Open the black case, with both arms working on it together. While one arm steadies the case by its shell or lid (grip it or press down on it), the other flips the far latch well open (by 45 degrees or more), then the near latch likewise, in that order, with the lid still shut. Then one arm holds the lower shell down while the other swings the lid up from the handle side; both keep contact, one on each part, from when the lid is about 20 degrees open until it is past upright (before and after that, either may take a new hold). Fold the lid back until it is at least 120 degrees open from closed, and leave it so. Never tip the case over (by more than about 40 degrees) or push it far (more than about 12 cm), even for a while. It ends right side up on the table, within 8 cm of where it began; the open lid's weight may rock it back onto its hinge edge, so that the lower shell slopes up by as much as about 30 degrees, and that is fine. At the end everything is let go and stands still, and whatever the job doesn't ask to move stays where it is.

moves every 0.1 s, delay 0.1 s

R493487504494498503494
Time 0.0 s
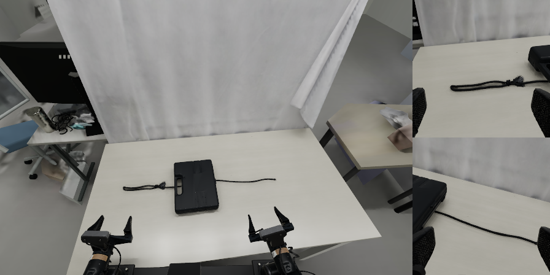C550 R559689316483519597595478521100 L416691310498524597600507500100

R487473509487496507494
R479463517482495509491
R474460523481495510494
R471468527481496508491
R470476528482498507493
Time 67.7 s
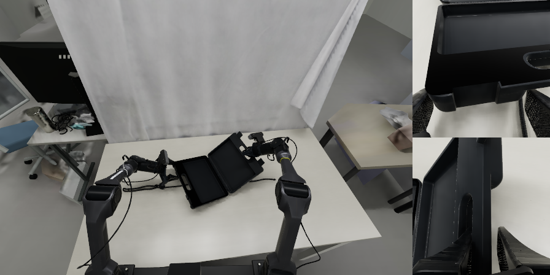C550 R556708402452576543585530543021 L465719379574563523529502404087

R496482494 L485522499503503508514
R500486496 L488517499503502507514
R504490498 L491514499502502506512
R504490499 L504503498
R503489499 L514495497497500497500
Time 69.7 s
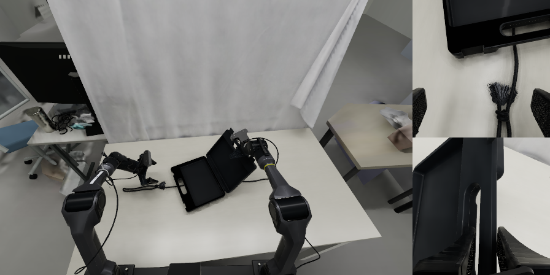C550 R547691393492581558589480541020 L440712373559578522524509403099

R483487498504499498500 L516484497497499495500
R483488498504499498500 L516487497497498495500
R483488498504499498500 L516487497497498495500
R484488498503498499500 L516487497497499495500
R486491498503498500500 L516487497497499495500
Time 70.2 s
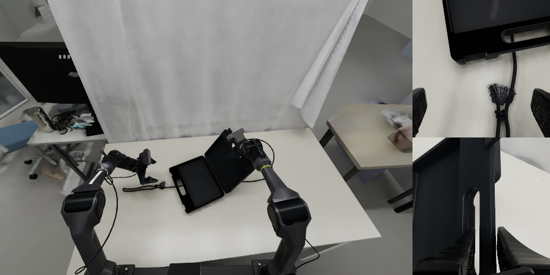C550 R545688392496579561588474540020 L440711373559578521523509403099

R488492499502498500500 L517487497497499495500
R488492500502498501500 L517487497497499495500
R488493500502498501500 L517487497497498495500
R488492501503498501500 L516487497497498495500
R488492501503498501500 L516487497497498495500
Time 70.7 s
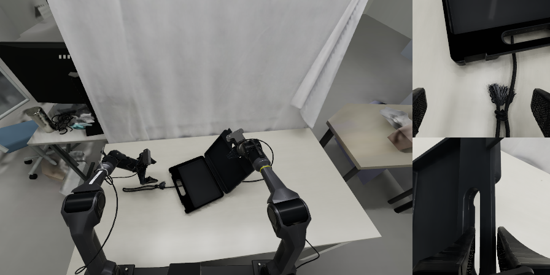C550 R544688392497579561588473540020 L440711372559578521523508403099

R488492501503498501500 L516487497497498495500
R488492501503498501500 L516487497497499495500
R488492500502498501500 L516487497497499495500
R488492501502498501500 L515489498498499496500
R488492501503498501500 L514489499499499496500
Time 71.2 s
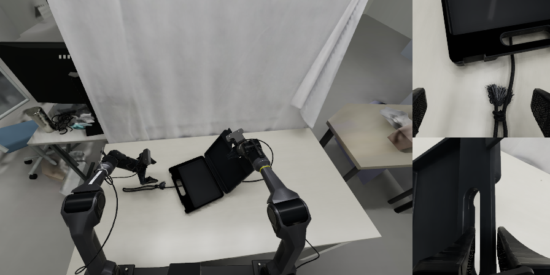C550 R544688392497579561588473539020 L441710372560578520524507403099

R488492501503498501500 L514489499499499496500
R488492501503498501500 L514490499499499496500
R488492501503497501500 L514490499498499496500
R488492501503497502500 L514491499498499496500
R488492501503497502500 L514490499498499496500
R489493501503498501500 L514490499499499496500
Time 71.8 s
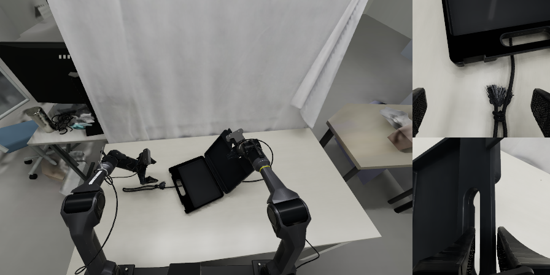C550 R544687392497579561588473539020 L441710372560578521524507403099

R489493501503498501500 L514491499499499496500
R489493501503498501500 L514491499499499496500
R488493501502498502500 L514491499499499496500
R488493501502498502500 L514491499499499496500
R488493501503498502500 L514491499498499496500
R489493501503498501500 L511493499498499497500
R489493501503498501500 L507495499
R489493501503498502500 L505496500
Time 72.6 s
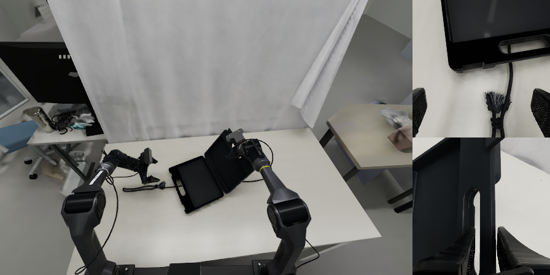C550 R544687392497579561588473539020 L443708372561577521525506403099

R488493501502497502500 L504496500
R488493501502497501500 L504496500
R489493502503498501500 L504496500
R489493501503498501500 L504496500
R489493501503498501500 L504496500
R488493501502498502500 L504496500
R488493501503498502500 L503497500
R488493501503498502500 L502498500
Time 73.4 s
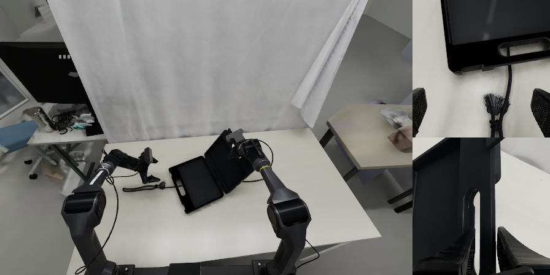C550 R544687392497579561588473539020 L444708372561576520525505403099

R489493501503498501500
R493496504503498501519
R496499505502498502519
R497486496502498501510
R497476488502498501500
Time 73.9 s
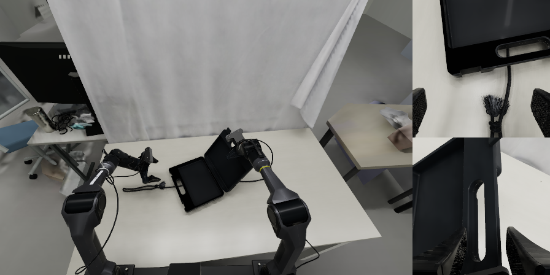C550 R544687392496579561587473540038 L444707372562576520525505403099

R497470483
R497476487
R497480489
R497483490
R496482490
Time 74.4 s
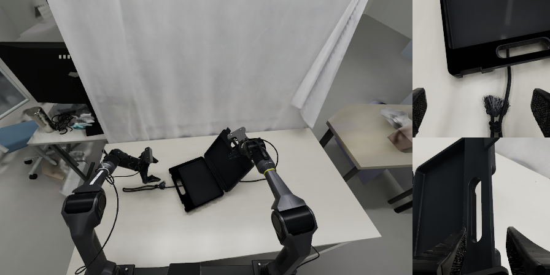C550 R545679387496579562588473540038 L444707372562576520525505403099

R496481492
R495483494
R494484495
R494485496502498501500
R494485496502498501500
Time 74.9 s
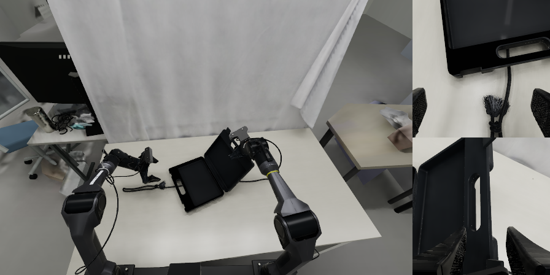C550 R546675383497579561588473540038 L444707372562576520525505403099

R494485496502498501500
R494487497
R494490499
R494492500
R493492501
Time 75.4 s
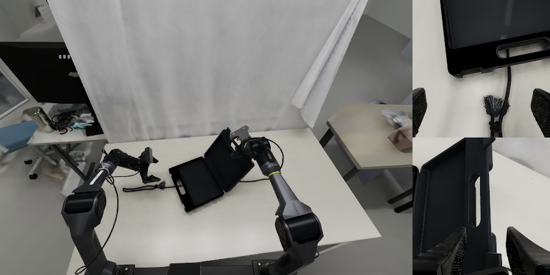C550 R546673382497579561588473540038 L444707372562576520525505403099

R493492501
R493493501
R494493501
R494493501
R494493501
R494493501
R494493501
R495494502
R496495501
R498497501
R499498501
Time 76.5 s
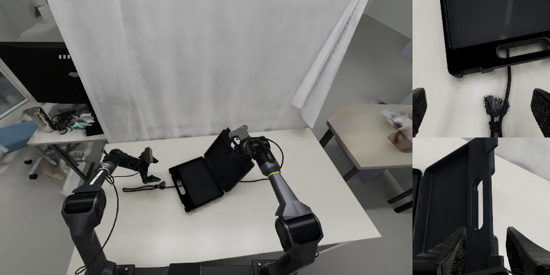C550 R544671382495578562587473541038 L444707372562576520525505403099

hold
hold
hold
hold
hold
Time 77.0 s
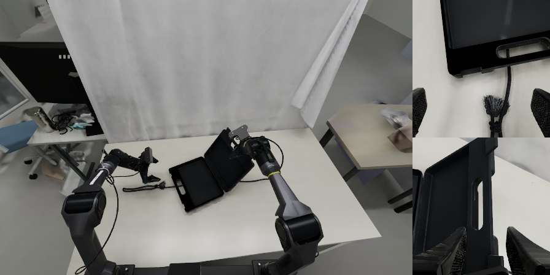C550 R544671382495578562587473541038 L444707372562576520525505403099

hold
hold
hold
hold
hold
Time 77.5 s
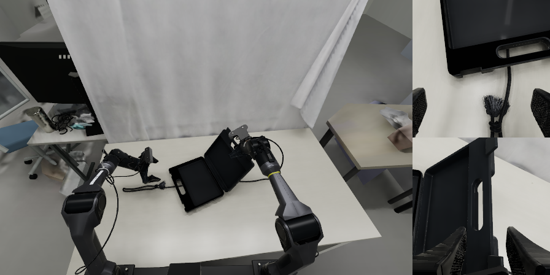C550 R544671382495578562587473541038 L444707372562576520525505403099

hold
hold
hold
hold
hold
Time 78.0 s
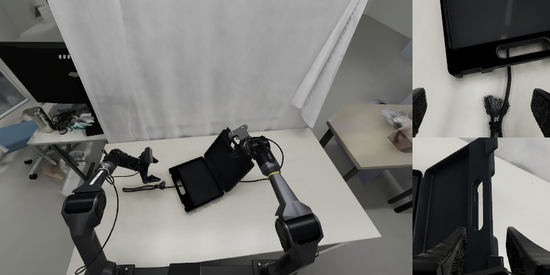C550 R544671382495578562587473541038 L444707372562576520525505403099

done
